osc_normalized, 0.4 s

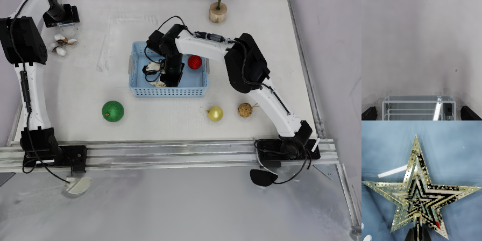R 271 3 17, -15 10 -98, 94 -30 -18, 8. L 605 454 18, 41 8 -91, 21 -98 0, 89. Camera -222 -19 876, 38 -1 -93, -3 -100 0

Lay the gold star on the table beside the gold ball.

[0.000, 0.003, 0.000, 0.001, -0.004, 0.000, 1.00, 0.000, 0.000, 0.000, 0.000, 0.000, 0.000, -0.96]
